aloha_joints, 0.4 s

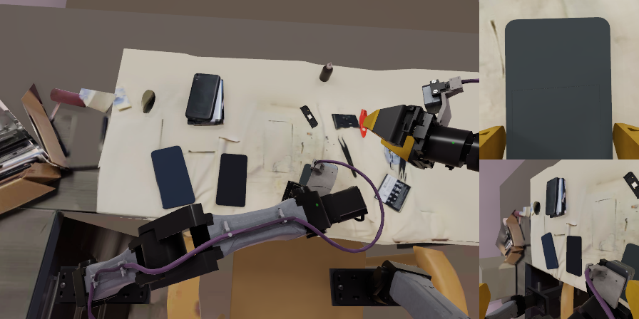R joints -13 69 70 -65 -51 14, 271 -241 275, 44 70 -56, -2 -62 -79, 92. L joints -73 135 104 -41 -20 -50, 207 -167 14, 42 -17 -89, -34 -94 3, 71. Camera 45 4 823, 30 0 -95, 1 -100 0
[-1.276, 2.357, 1.811, -0.710, -0.353, -0.878, 0.76, -0.232, 1.209, 1.228, -1.133, -0.896, 0.237, 0.99]

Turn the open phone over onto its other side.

[-1.276, 2.373, 1.831, -0.740, -0.370, -0.882, 0.60, -0.232, 1.209, 1.228, -1.127, -0.896, 0.237, 1.00]
